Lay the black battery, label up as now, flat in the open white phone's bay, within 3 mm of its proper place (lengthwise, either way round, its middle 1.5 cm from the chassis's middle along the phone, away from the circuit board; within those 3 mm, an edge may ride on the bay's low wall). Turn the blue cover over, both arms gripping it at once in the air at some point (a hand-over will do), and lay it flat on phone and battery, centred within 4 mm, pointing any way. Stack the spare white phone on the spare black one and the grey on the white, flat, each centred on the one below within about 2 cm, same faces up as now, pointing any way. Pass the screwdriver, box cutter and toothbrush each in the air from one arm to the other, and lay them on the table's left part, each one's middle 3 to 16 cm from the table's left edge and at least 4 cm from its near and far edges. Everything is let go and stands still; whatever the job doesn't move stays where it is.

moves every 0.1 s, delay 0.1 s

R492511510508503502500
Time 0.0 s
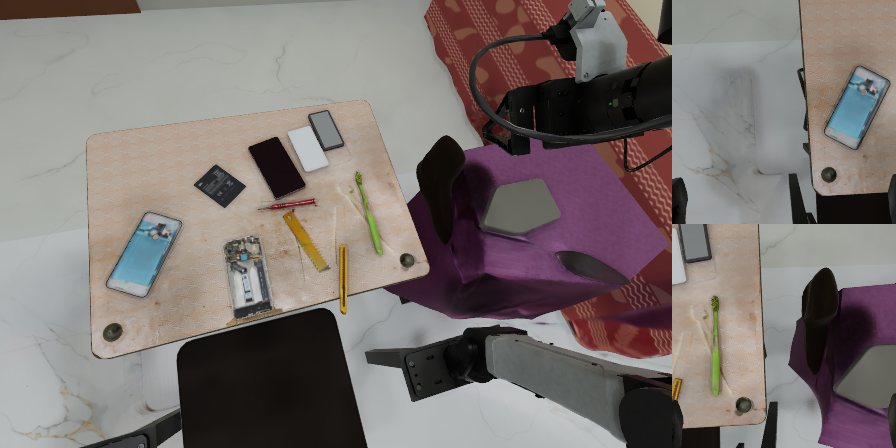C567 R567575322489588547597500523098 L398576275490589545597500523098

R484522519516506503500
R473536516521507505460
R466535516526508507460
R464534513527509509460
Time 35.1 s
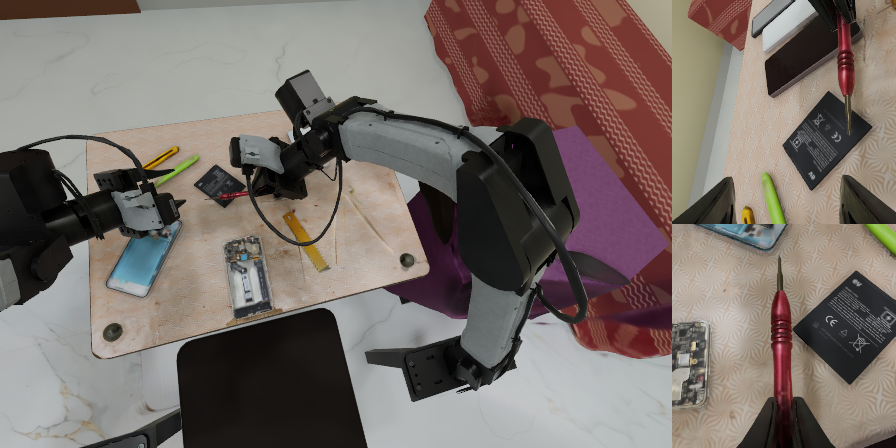C567 R475635322433572482479504598008 L449625320562544565524569431051

R483490503501500504493 L531508518510504503500
R489487503502499504493 L521520520500499500500
R490487503502499504493 L511513517498498500500
R490487503501499504493 L507504514499498499500
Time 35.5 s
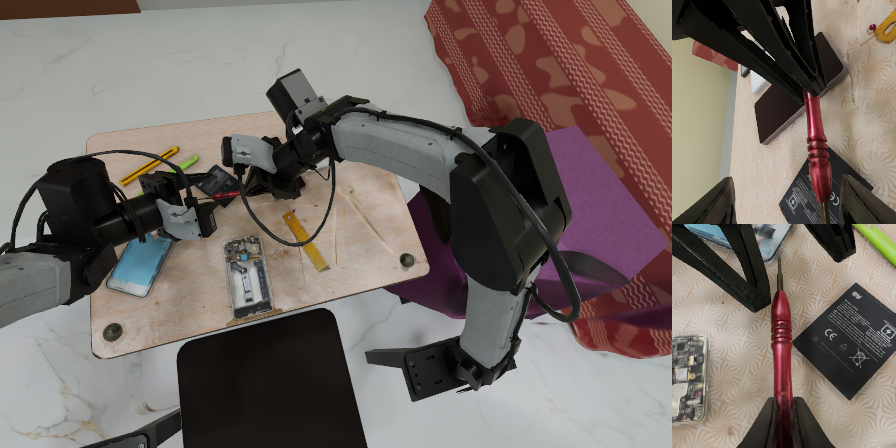C567 R473635322433572482479504598008 L460631322566542563515574435051

R490487503501499504493 L504498504500499499500
R490487503501499505493 L503497497498500499500
R489487503501499505493 L501497496
R489487503501499505493 L501497496
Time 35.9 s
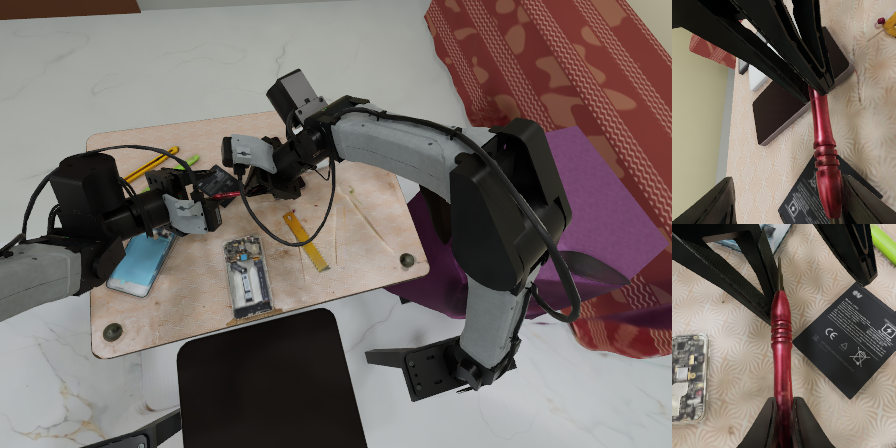C567 R473635322433572482479505598008 L461632324566543562515573434051

R489487503502499505493 L501496497
R489487503502499505493 L501495497
R489487503502499505493 L501495497
R489487503502499505493 L501495497
R489487503502499505493 L501495497
R490487503501499505493 L501495497
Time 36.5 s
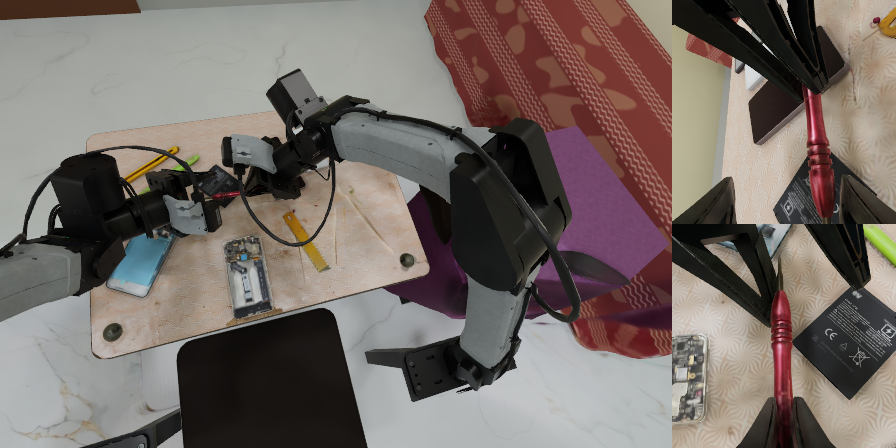C567 R473634322433572482479504598008 L461633324566543562515573433051

R491488502501499504493 L501494497
R494492501500499503493 L501495497
R496495499 L501495498
R496496498 L501495498
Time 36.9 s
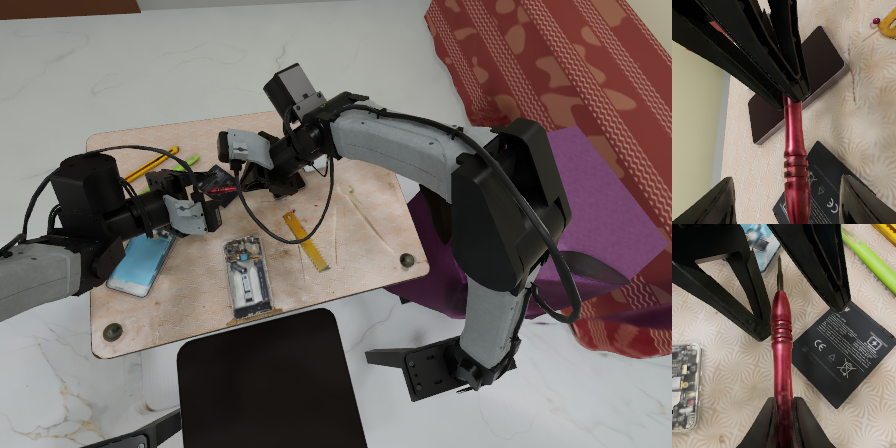C567 R471632323431571484478502598008 L461633324565543562516572433051

R496496498 L501495498
R497496498 L501495498
R497496498 L501495498
R497496499 L501495498
R497497499 L501495498
R497496499 L501498498
R497497498 L501500498
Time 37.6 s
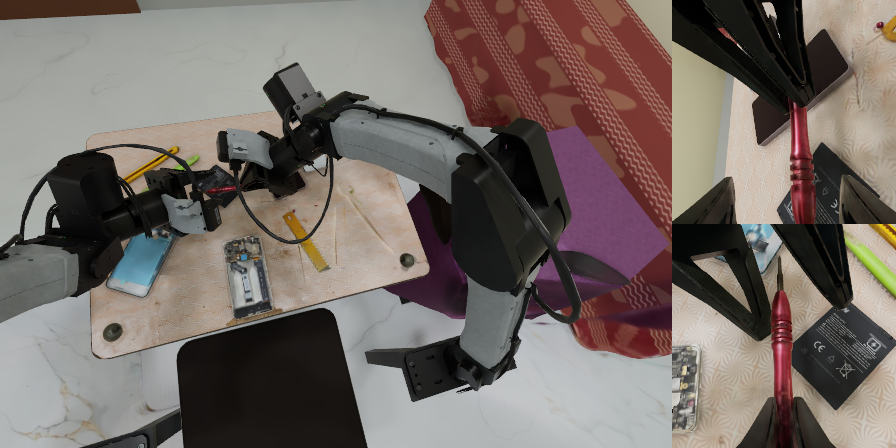C567 R471632323431571484478501598008 L461631324566542562516573433051

R497497498 L501502498
R497497498 L501502498
R497497498 L500501498
R497497498 L500501499
R497497498
R498498499
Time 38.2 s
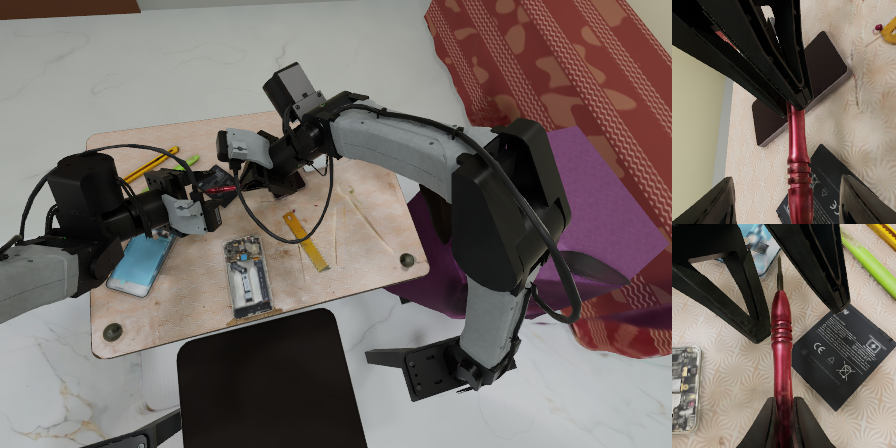C567 R471632323431570483478501598009 L461631323566543562516573433051

hold
hold
hold
R500502499
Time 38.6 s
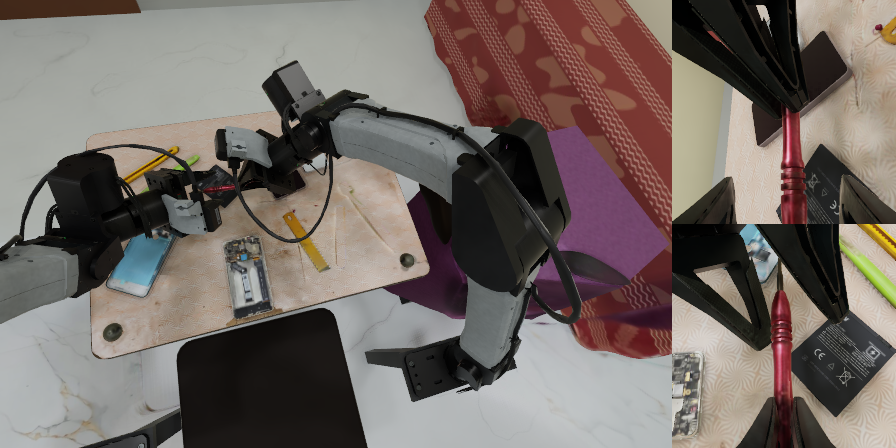C567 R470631323430569483477502597009 L461631323566543562516573433051

R501502500 L500500500500500500460
R502502501501501499493 L500500500500500500460
R502502501 L500500500500500500466
R502503500 L500499501501500500487
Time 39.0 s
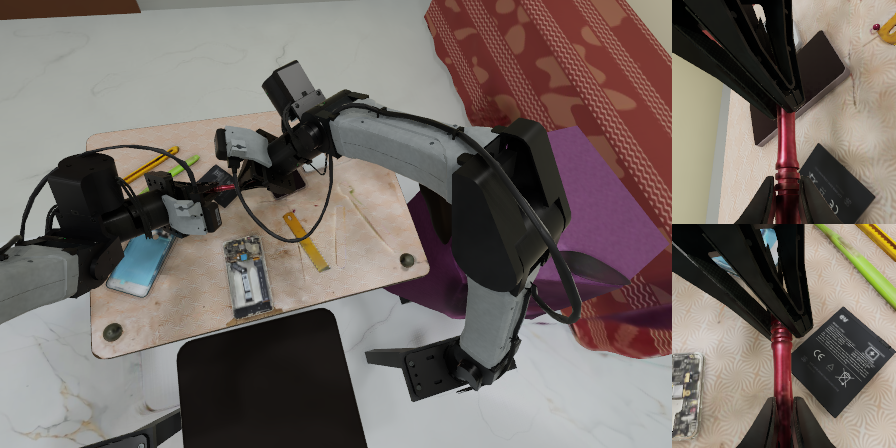C567 R470631323430569483478501597009 L461632323566543562516572432010

R502503500 L500498502501500500491
R502503500 L500498502501500500491
R503503500 L500498502501500500491
R502503500 L500498502
R502503500 L500498502
R503503500500500499531 L500498502
R502503500500500499531 L500498502
R502503500500500498523 L500498502
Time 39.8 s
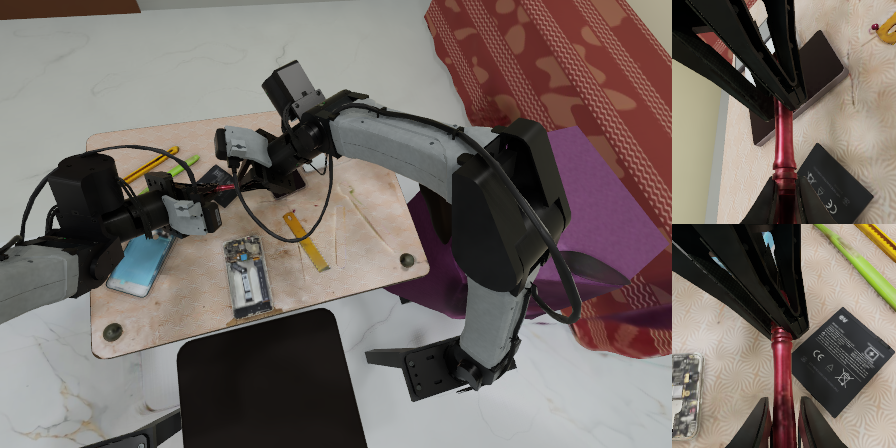C567 R470631323430569483478501597026 L461632323566543562516572432010

R502503500 L500498502
R502503500 L500498502
R503504499 L500498502
R517492502499504496500 L488497492497499498491
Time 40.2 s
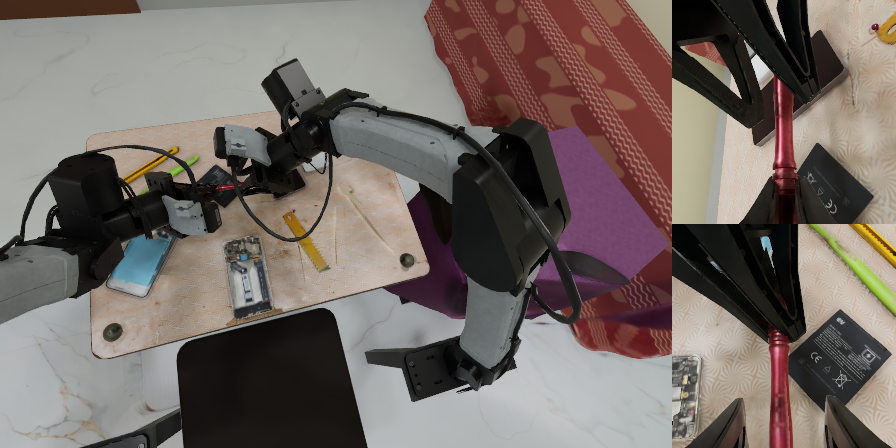C567 R470630324430569483478501597038 L461632323566543562516572432010

R529478506498508493500 L476497482493499496491
R524485518496525486500 L457507487479492490491
R514492531496540480500 L442522494465485485491
R495501533497549477540 L438527507457480482491
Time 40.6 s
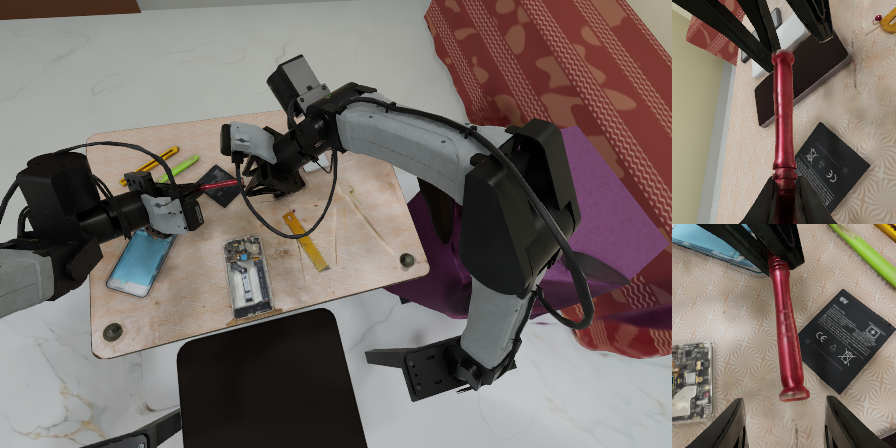C567 R474629325434574486488507599038 L452630322564545562523566429010

R483511527497553475540 L441525514455478480491
R480522517496550474525 L445523514456479480491
R486533513494548473500 L446522512457479479491
R492537515495542476500 L449522511460480480491
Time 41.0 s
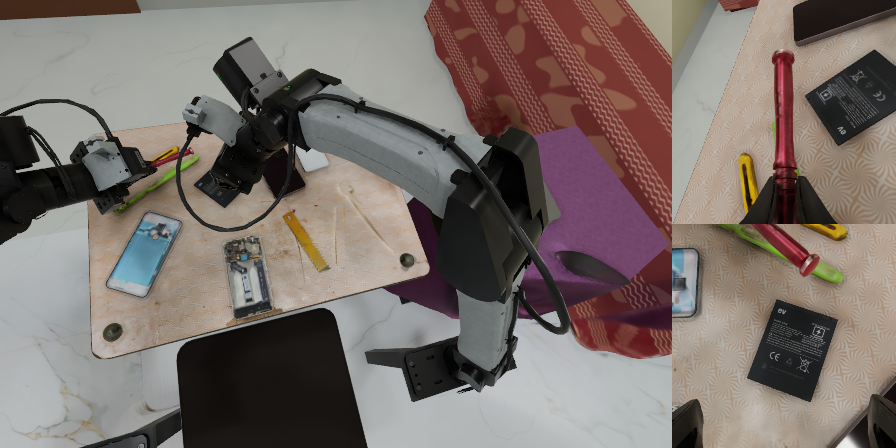C567 R462628330451586511534507594081 L428630334556556561553532421010

R494534517498536480500 L452522511463481481491
R493535518501526488500 L460526511471484485491
R490536516503517494500 L465530512478487488491
R497521512505509498500 L478537508487492492491
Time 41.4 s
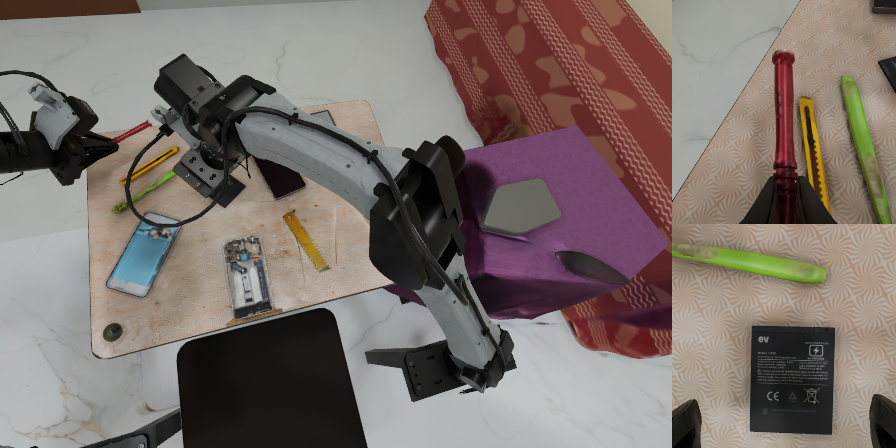C567 R456636333464591519556505583081 L413632342553562558568509428010

R500502511507504502500 L487541507494496496491
R503498507505501501500 L497540498495499497491
R506503503502500499500 L501536495497501498491
R504495504 L502522493497501498491
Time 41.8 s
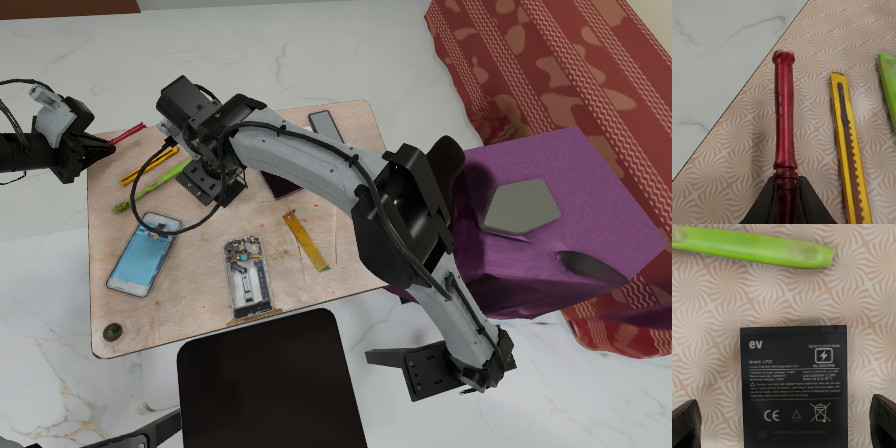C567 R455643333466592519559504581081 L409639345552563557572503431010

R504495505503501499500 L501511493498501499491
R504495505503501499500 L501508494
R504495505503501499500 L501509494
R504495505503500499500 L501509494497501499491
R504495505503500499500 L501509494497501499491
R504495505503501499500 L501509494497501499491
R504495505503501499500 L501509494
R504495505503501499500 L501509494497501499491
R504495505503501500500 L501508495
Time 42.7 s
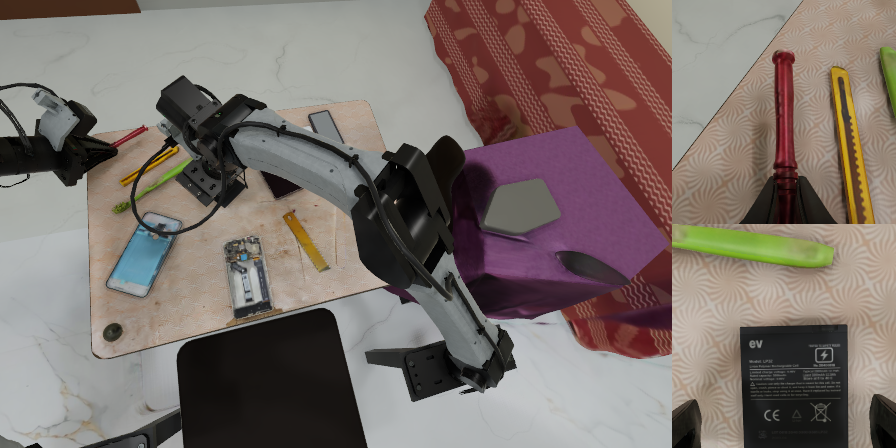C567 R455643333466592519559504581081 L409641344552564557572503431010

R504495505 L501508496
R504495504 L500507497
R503494505 L500506497
R503493505 L500506498
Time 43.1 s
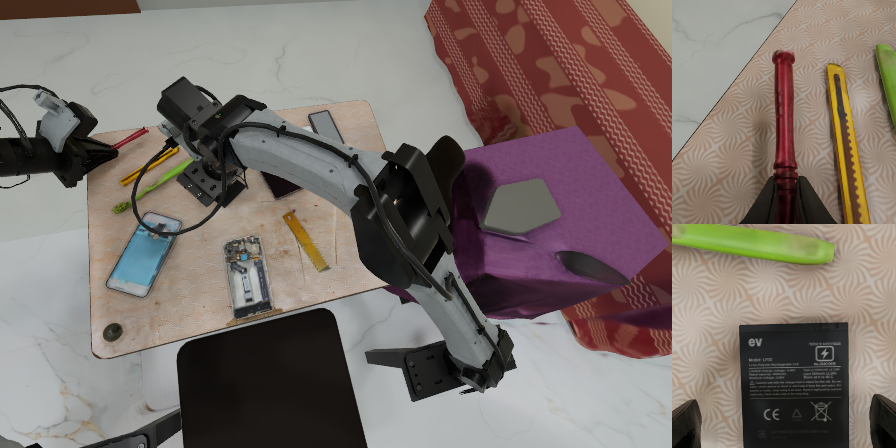C567 R456644332467592519559504581081 L409641344553564556572502430010

R503493505503500500500 L500506498
R503493505503500500500 L500506498
R503493505503500500500 L500506498
R503493505503500500500 L500506498
R503493505503500500500 L500506498
R503493505 L500506498
R502493504 L500506498
R501493503 L500506498
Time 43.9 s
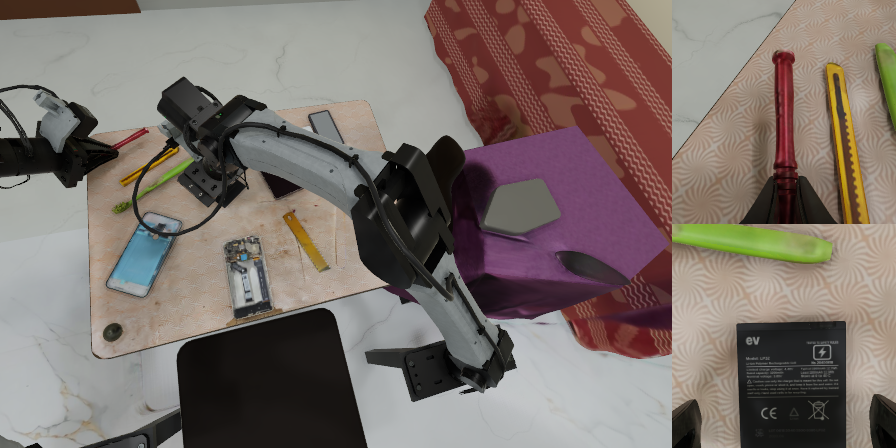C567 R456643333467592520558503581081 L409641344553564556572502430010

R500495502 L500506498
R500498502 L500506498
L500505498
L500503499
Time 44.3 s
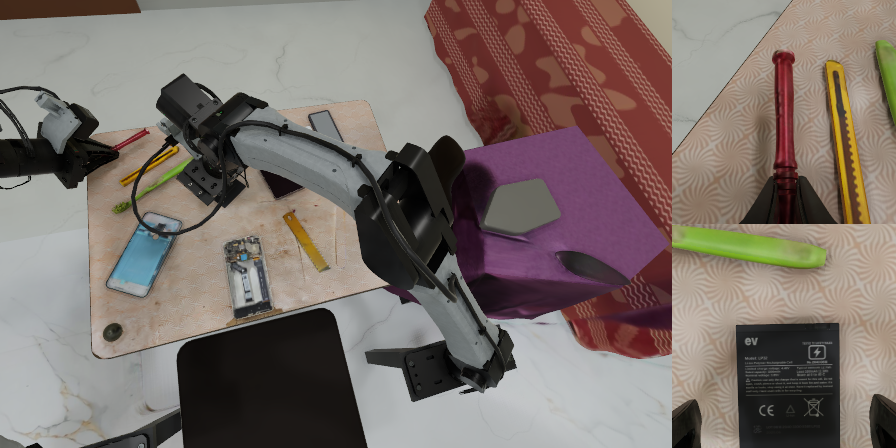C567 R456642333467592521558502581081 L409642344553565555571501430010

hold
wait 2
L500512500
R500500500 L500524501500500498491
L500527500
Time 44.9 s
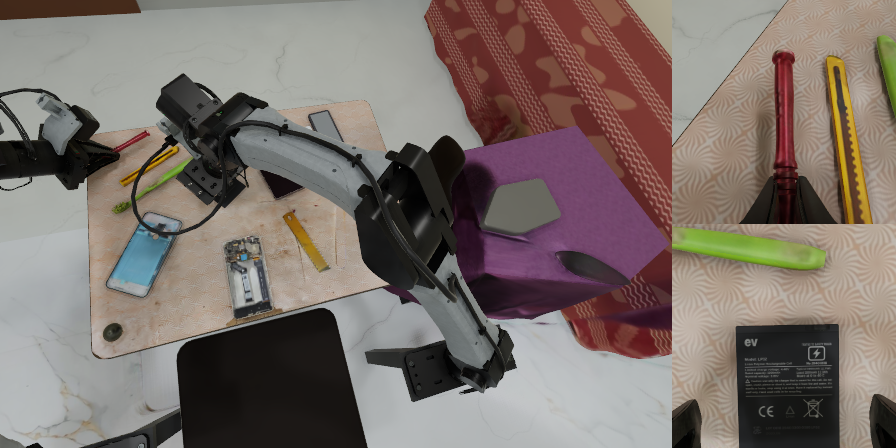C567 R456642333467592521558502581081 L409644343553565555571501430010

L499525499
L499514500
L500511501500500501491
L500512499
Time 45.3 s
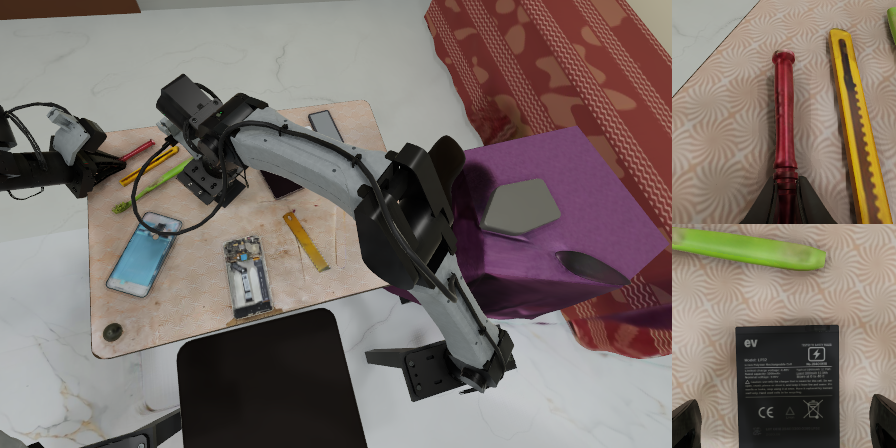C567 R456642333467592521558502581081 L409650343555563555571500430010

L500514498
L499507499498499502491
L498500501499499502491
L498500500499499502522
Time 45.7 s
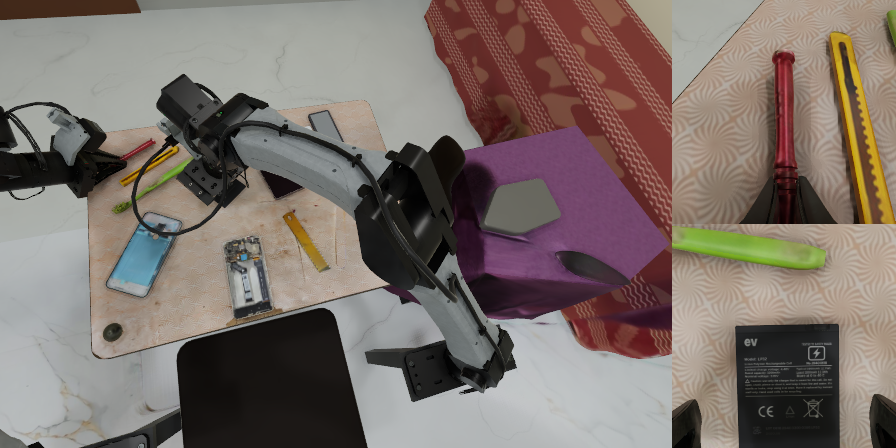C567 R456642333467592521558502581081 L409650343555562555571500429010

L498501500499499502522
L498501500499499503518
L498501501499498503500
L498501501499498503500
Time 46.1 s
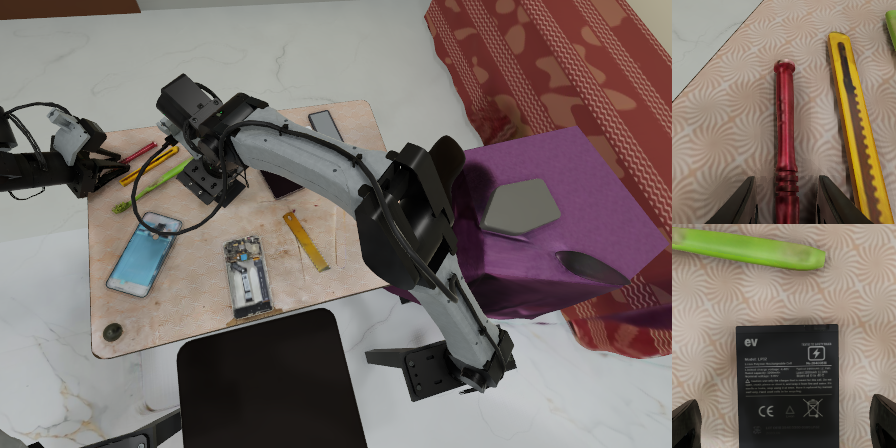C567 R456642333467592521558502581081 L409650343555562555571500429030

L498501501499498503500
R497507505502501502500 L500478498497498501500
R494514510505502504500 L502455495496499499500
R495519510505502504500 L502436496500499496500
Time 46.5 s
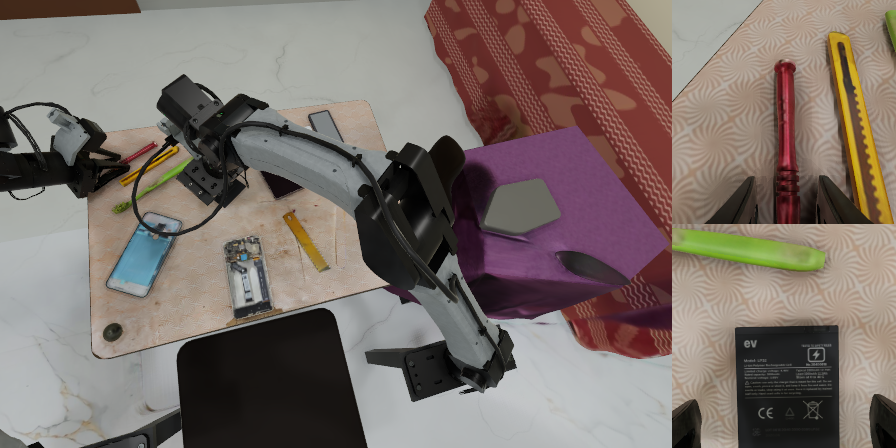C567 R456644334466591522558502581081 L409649342556563553571497429030

R496519509504502504500 L502419502508499494500
R496514506503502504500 L500418508516500492500
R496511503501501503500 L498426511520500491500
R498508502 L498446509516500492500
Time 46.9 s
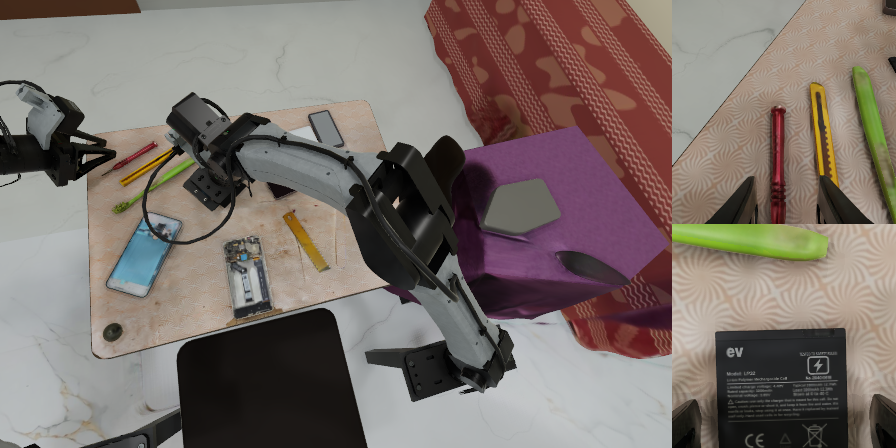C567 R456650334465590525559501581081 L409631343559556558571499430030

R499506501 L499462505512500494500
R500506499499500500500 L501480501505500497500
R501503498 L501491500501500499500
R501503498 L500490501
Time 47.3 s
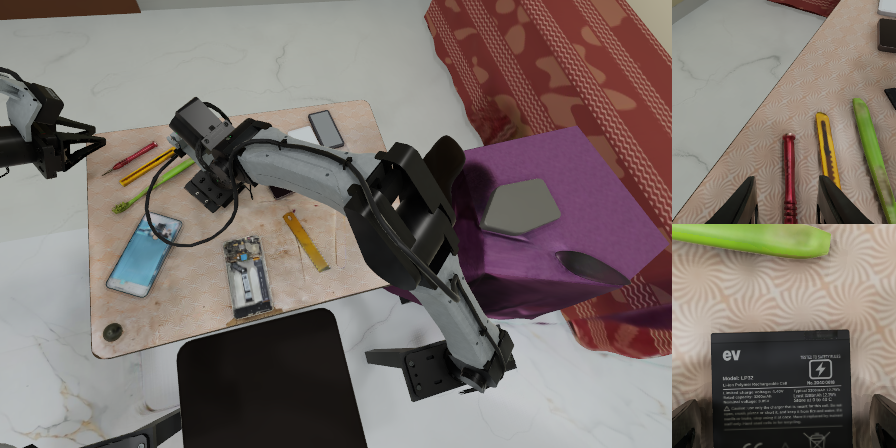C567 R456651334464590525559501581081 L409628344561551561571500430030

R501503498 L500490501
R501503498 L500489502
R501503498 L500489502
R501503498 L500489502
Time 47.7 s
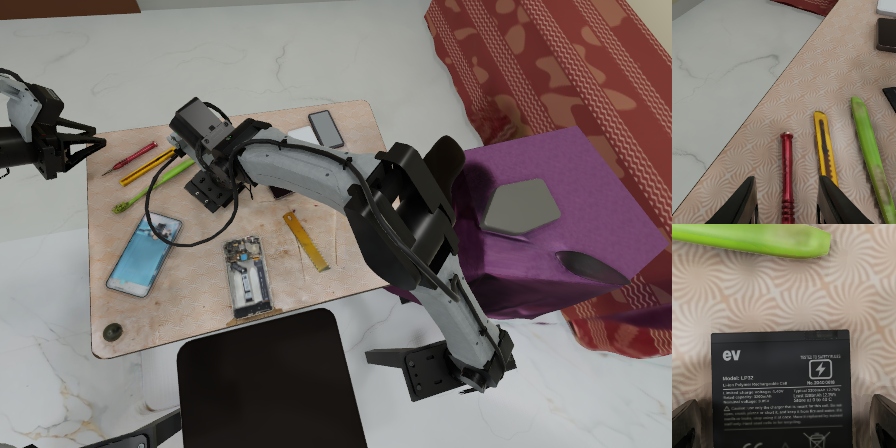C567 R456651334464590525559501581081 L409628343561551561571499430030

R501503498 L500488502
R501503498 L500489502
R501503498 L500488502
R501503498 L500488502
R501503499 L500488502
R502503499 L499488502
R502503499 L500488502
R502503499 L500489502
R501501499499500500479 L500494501
R500500500500500500479 L500500500500500500500
R500500500500500500484
R500500501501500500494
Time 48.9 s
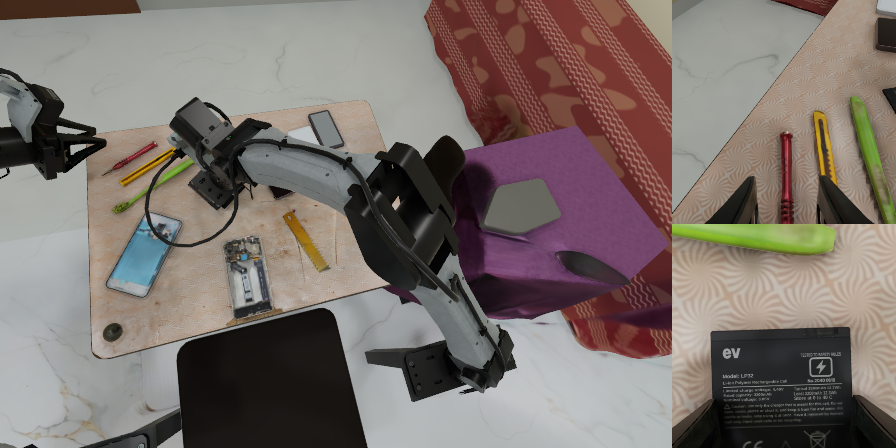C567 R456651334464590524559502581062 L409628343561551561571499430030

R500499501501500500495
R500499501501500500495
R500499501501500500505
R511478495497502494500
R522457488494505489500
R525442480494513488500
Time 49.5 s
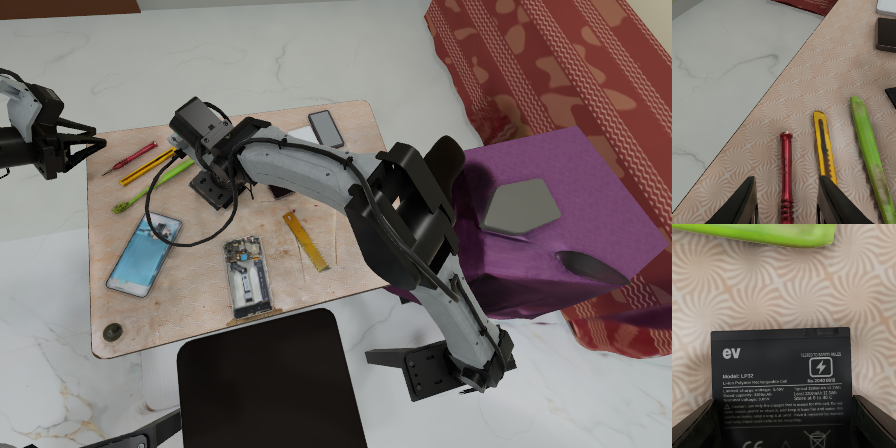C567 R458648332469593521559501580062 L409628343561551561571499430030

R523436475496520491500
R525457455499530494500
R524479438500536497500
R531496425499538496500
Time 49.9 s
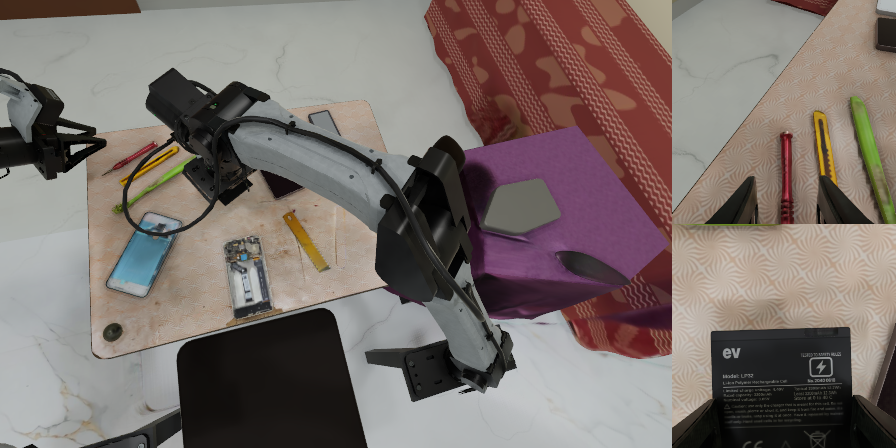C567 R465633321481595524576499565062 L409628343561551561571499430030

R533501425499538495500
R533499433500537495500
R534495438501536495500
R524495449502531499500
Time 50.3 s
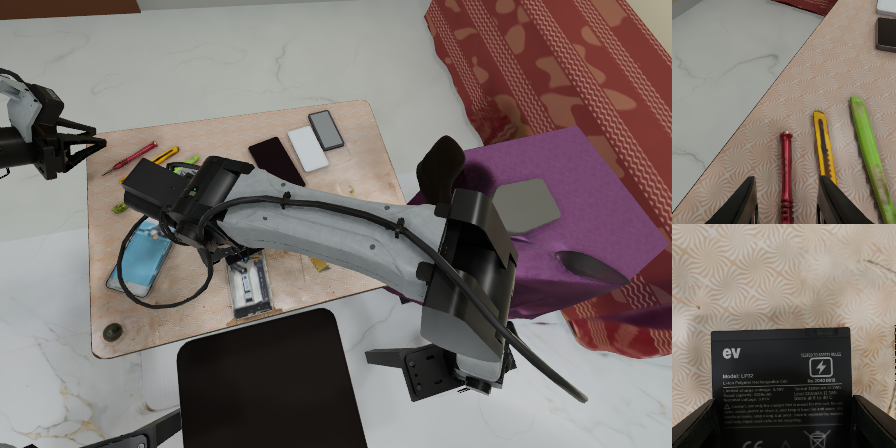C567 R474634295496597525591494540062 L409628343561551561571499430030

R515497457503526502500
R504506473507518506500
R498514485510511509500
R498516496510505508500
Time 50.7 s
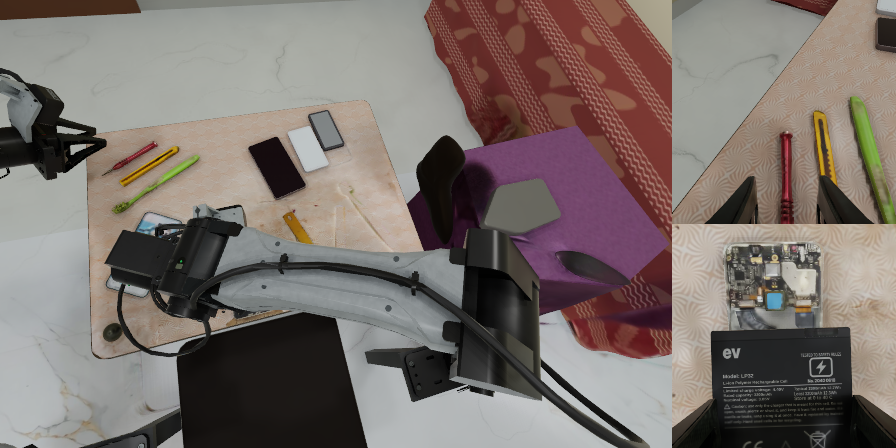C567 R478636282499596527597494523062 L409628343561551561571499430030

R496511503509501507500
R494504504506499504500
R494501501502499502500
R496499500
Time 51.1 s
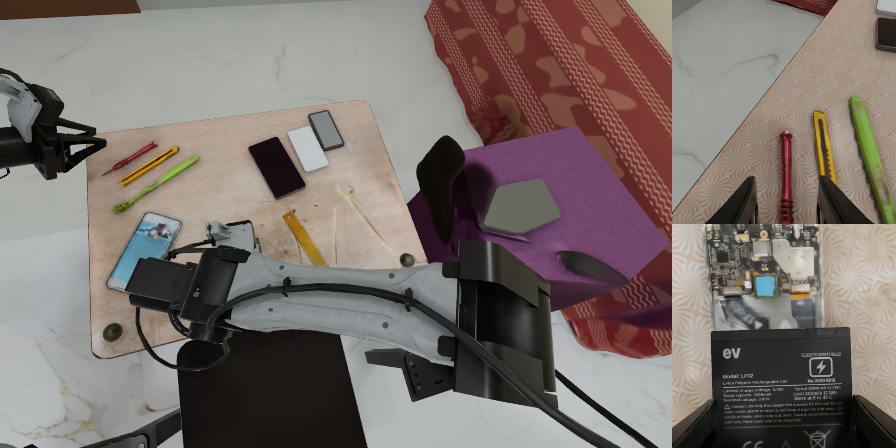C567 R478640281497595530597496522062 L409628343561551561571499430030

R497499500
R496499500
R496499500
R496499500
R496499500
R496499500
R496499500
R496499500
R496499500
R497499500
R497499501
R497499501
R497499501
R491506510507499505500
R484512518513499510500
R487519519515499510500
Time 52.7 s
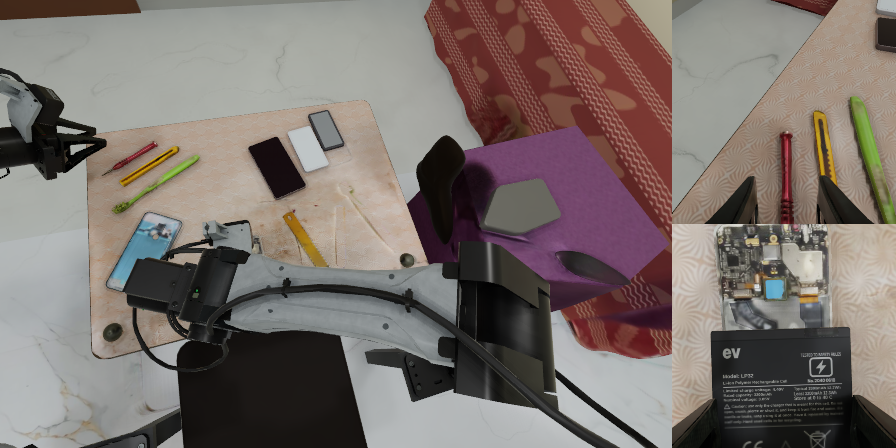C567 R476641283493594533597500522062 L409628343561551561571499430030

R492521516515499508500
R495516510512498506500
R498513505508498504500
R501509503506498501500
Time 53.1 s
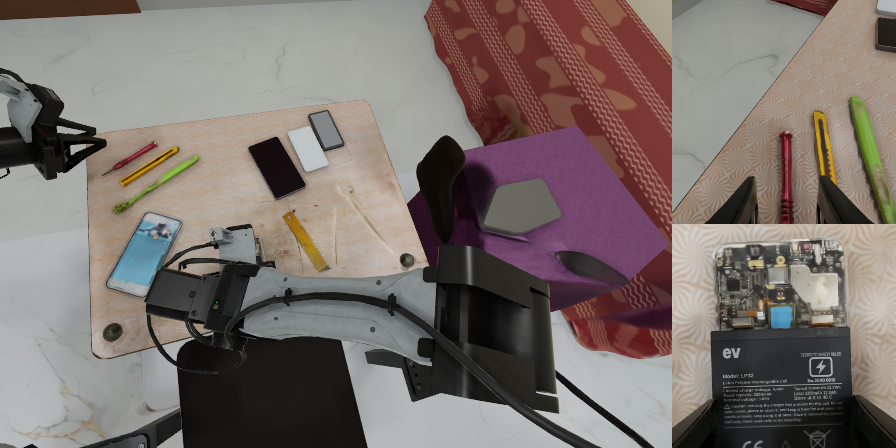C567 R476648285488590541597502524062 L409628343561551561571499430030

R504507502504499500500
R503504501502499499500
R503503499500500499500
R502502499
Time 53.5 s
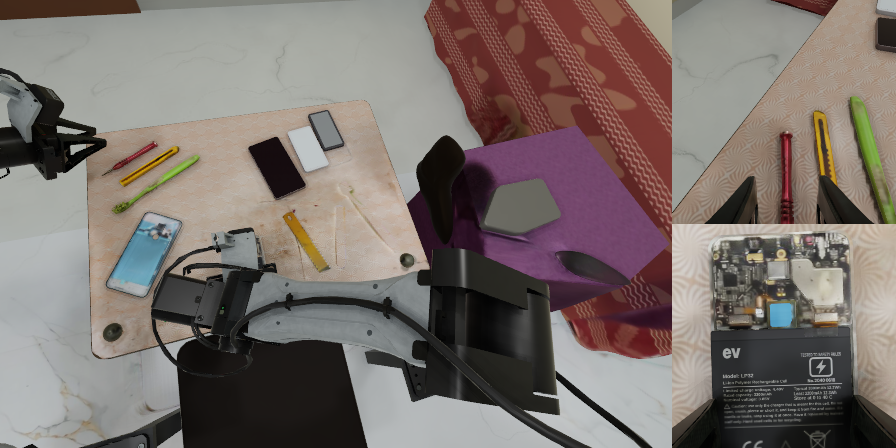C567 R476649285487590542597503524062 L409628343561551561571499430030

R502502500
R502502500
R502502500
R502502499
R502502500
R502501500
R502502499
R502502499
R502502499
R502502500
R502502499
R502502500
R503501501501499499500
R503501502502499499500
R504502501
R504502501
R504502501
R504502501502500499500
R502501500501500499500
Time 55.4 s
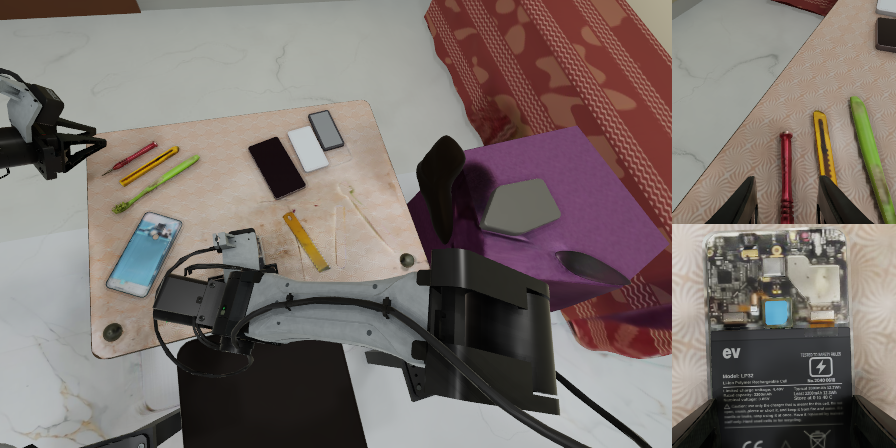C567 R476649285488590542597502524062 L409628343561551561571499430030

R500500500500500500500
R500500500
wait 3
R500500500500500500516
R500500500500500500516
R500500500500500500515
R500500500500500500505
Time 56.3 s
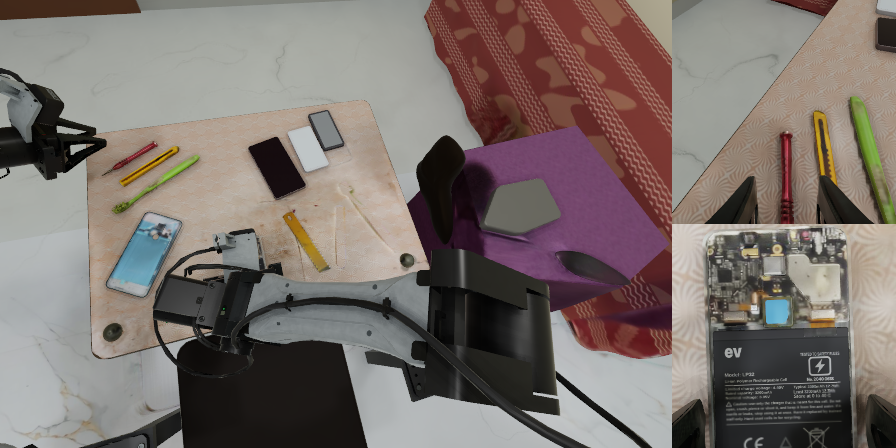C567 R476649285488590542597502524078 L409628343561551561571499430030

hold
hold
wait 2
R507481500499499497500
R514462500499498493500
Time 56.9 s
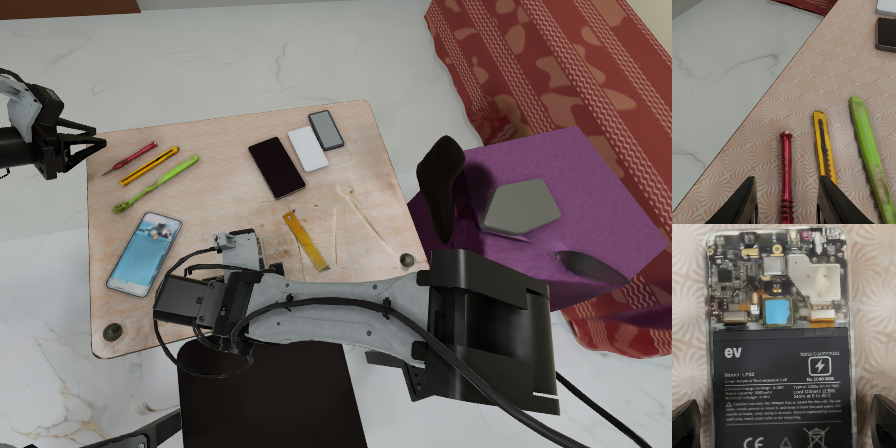C567 R477649285488590542597502524081 L409628343561551561571499430030

R513445510498495496500
R510437521497492499500
R515459544496490501500
R520483562495488500500
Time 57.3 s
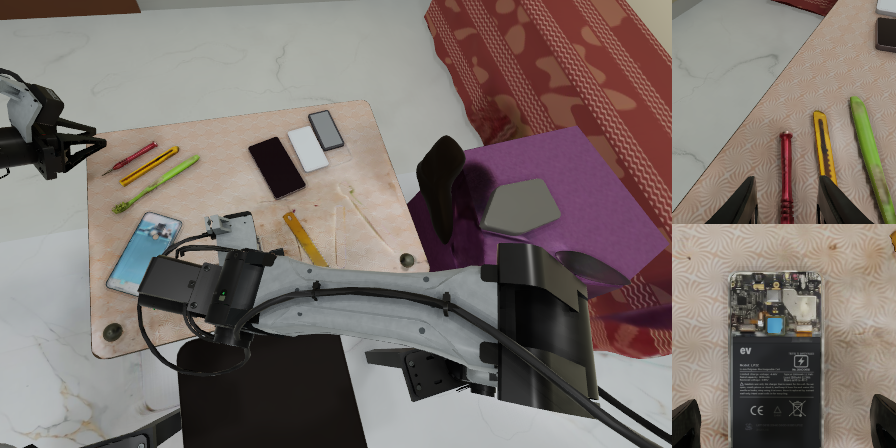C567 R478634288486590540596502528081 L409628343561551561571499430030

R526507569493488496489
R526518566492487494489
R526517560491486494493
R525515558490486494500
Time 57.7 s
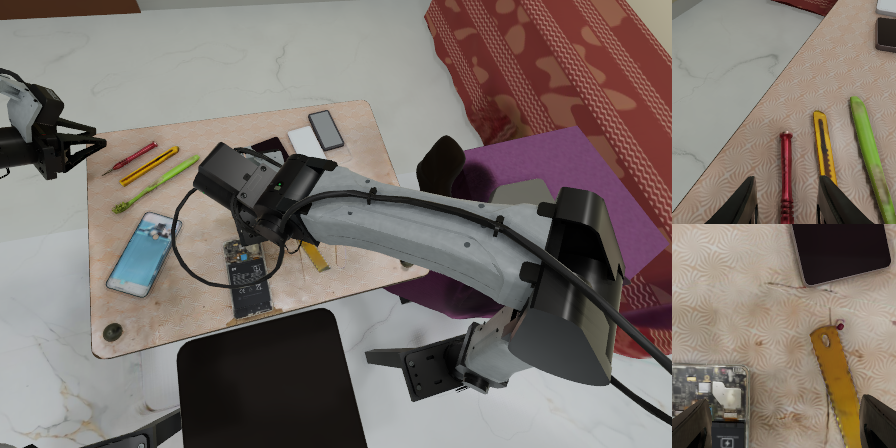C567 R488631311487593535595502531071 L409628343561551561571499430030

R525511558490487496500
R527508558490488496500
R527510555490489497500
R525512551491489497500
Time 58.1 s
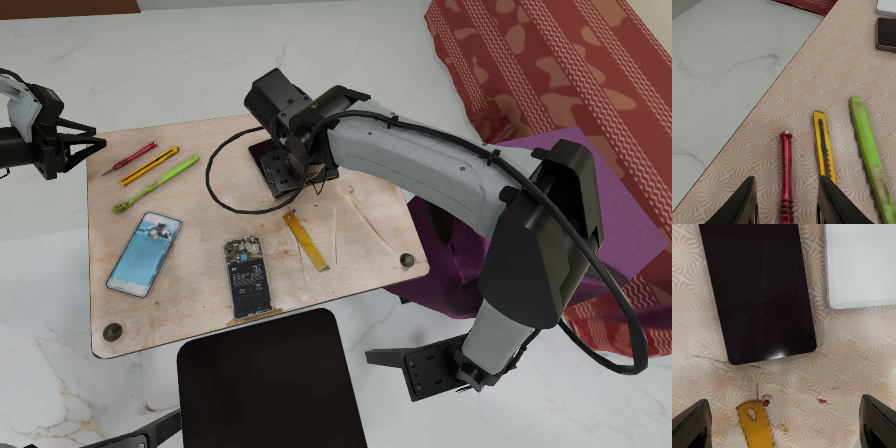C567 R497632333488595528593501536071 L409628343561551561571499430030

R518517548494491499500
R510520547498493501500
R504530533501495502500
R501539521502497503500
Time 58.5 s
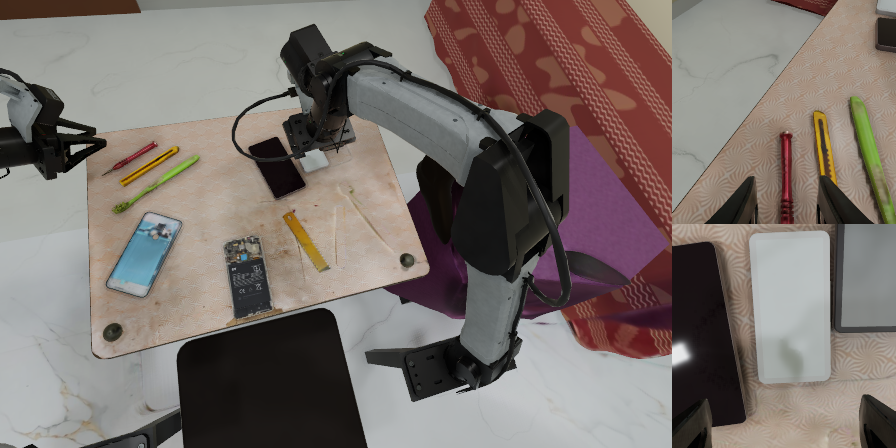C567 R504634351488596525592501539071 L409628343561551561571499430030

R498526508503498504500
R499512503504500504500
R500507501501500502500
R501506500499500501500
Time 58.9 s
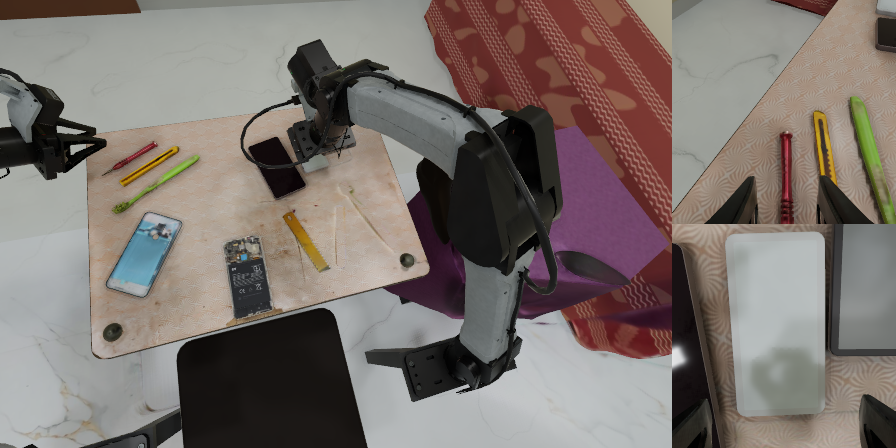C567 R505642352488596526592501540071 L409628343561551561571499430030

R500502500
R500502501
hold
R500502501
R500502500
R500502501
R500502500
R500502501
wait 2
R500502500
hold
R499502500
R495508505503499503500
R491514509507499506500
R493520508507499506500
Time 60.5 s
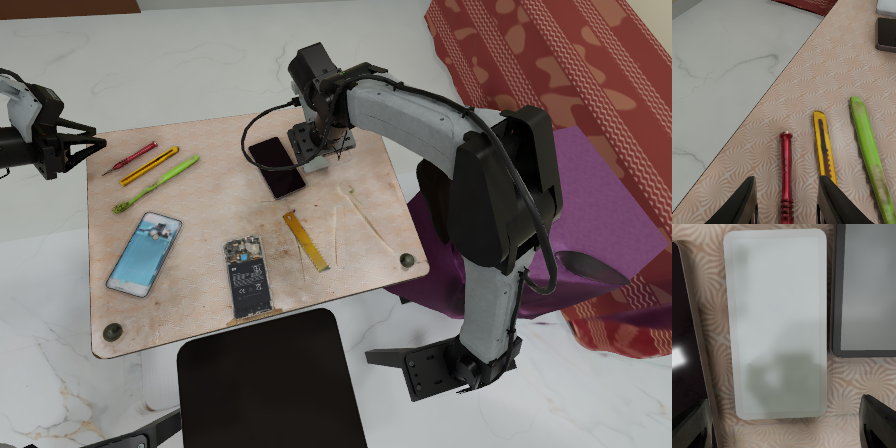C567 R505643353487595528592501540071 L409628343561551561571499430030

R495520507506499505500
R496513507506499504500
R497510506505500503500
R499509502503500502500
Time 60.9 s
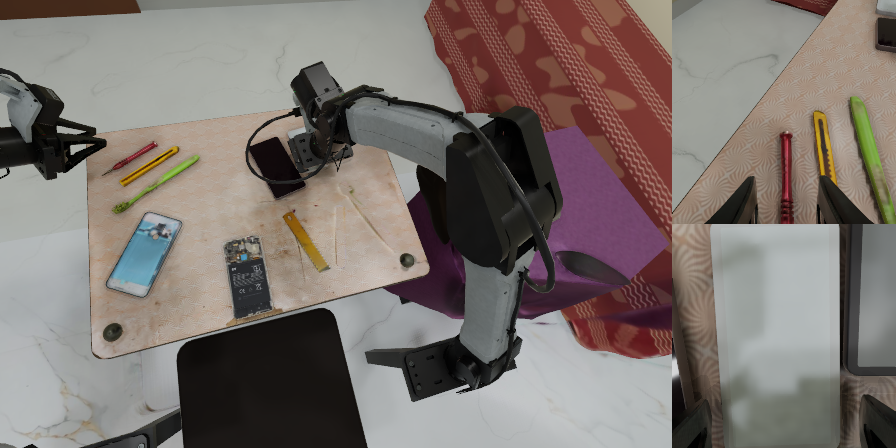C567 R505649353485594531592502540071 L409628343561551561571499430030

R500508500
R501505499500500501500
R501502498
R501502498
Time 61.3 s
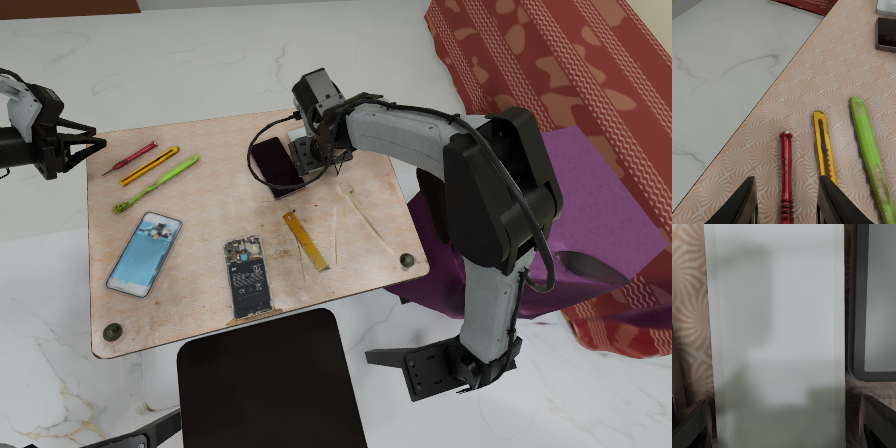C567 R505651353484593532592502540071 L409628343561551561571499430030

R501502498
R501502498
R501502498
R501502498
R501502498
R501502498
R501502498
R501502498
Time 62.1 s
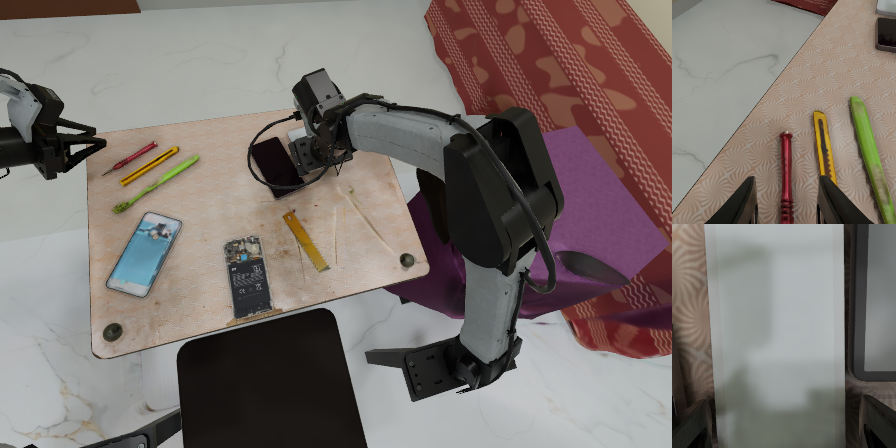C567 R505651353483593532592502540071 L409628343561551561571499430030

R502502498
R501502498
R501502498
R501502498
